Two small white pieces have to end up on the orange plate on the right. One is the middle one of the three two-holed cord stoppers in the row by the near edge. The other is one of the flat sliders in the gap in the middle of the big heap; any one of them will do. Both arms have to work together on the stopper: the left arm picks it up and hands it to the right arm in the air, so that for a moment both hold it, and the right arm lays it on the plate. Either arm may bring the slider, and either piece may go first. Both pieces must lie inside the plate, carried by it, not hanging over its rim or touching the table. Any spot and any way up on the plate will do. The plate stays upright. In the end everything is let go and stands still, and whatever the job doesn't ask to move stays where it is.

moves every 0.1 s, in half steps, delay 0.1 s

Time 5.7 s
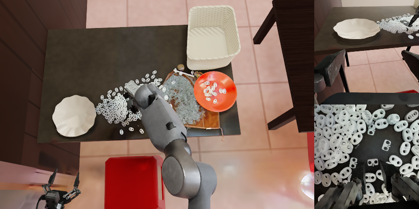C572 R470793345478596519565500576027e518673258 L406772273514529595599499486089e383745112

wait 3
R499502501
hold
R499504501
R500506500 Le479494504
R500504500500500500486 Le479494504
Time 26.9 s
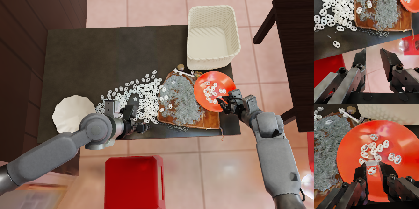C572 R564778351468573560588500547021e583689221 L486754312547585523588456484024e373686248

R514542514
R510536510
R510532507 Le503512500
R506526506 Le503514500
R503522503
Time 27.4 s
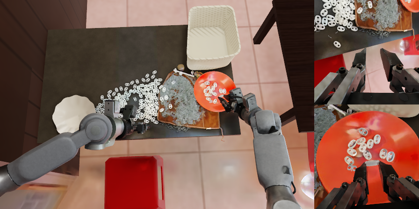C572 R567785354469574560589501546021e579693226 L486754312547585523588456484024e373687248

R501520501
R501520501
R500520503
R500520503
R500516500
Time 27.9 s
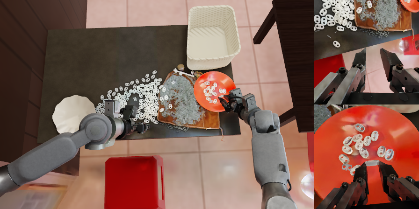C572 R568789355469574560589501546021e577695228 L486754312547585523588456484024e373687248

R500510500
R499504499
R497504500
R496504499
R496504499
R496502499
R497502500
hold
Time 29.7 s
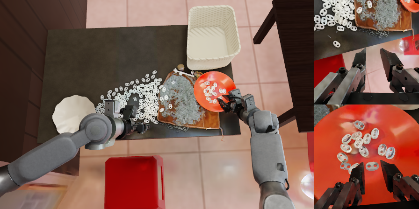C572 R568791355469574560589500546030e577695228 L486754312547585523588456484024e373687248

R504478493
R509456489
R509444483
R512434480
R510434476
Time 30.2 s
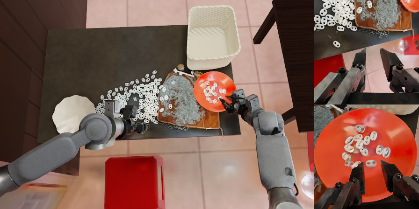C572 R570783352469574559589501545030e581691224 L486754312547585523588456484024e373687248

R509442480
R507454485
R503474492
R500488497
hold
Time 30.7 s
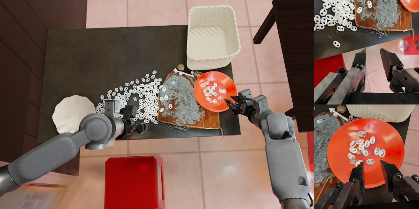C572 R572773348469574560589501545030e587686217 L486754312547585523588456484024e373687248

hold
hold
hold
hold
hold
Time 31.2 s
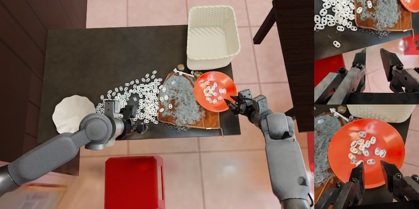C572 R571773348469574560589501545030e587686217 L486754312547585523588456484024e373687248

hold
hold
hold
hold
hold
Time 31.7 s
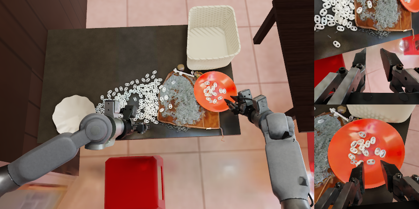C572 R571773348469574560589501545030e587686217 L486754312547585523588456484024e373687248

hold
hold
hold
hold
hold
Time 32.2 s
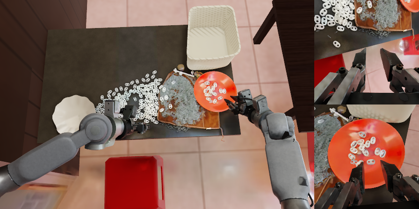C572 R571773348469574560589501545030e587686217 L486754312547585523588456484024e373687248

done
